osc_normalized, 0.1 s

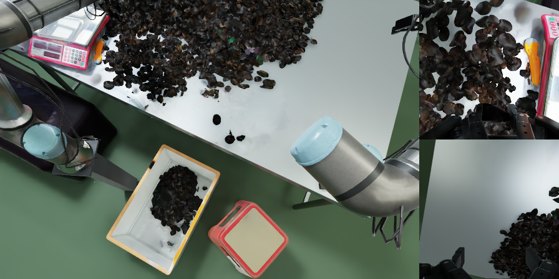R 375 -616 422, 47 2 -88, -2 100 1, 88. L 621 443 176, -1 0 -100, 10 99 0, 40. Camera -234 -26 1009, 33 1 -94, 7 -100 1

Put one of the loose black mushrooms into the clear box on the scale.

[0.000, 0.000, 0.000, 0.000, 0.000, 0.000, -1.00, -0.033, 0.199, 0.014, -0.001, 0.000, -0.008, 0.06]
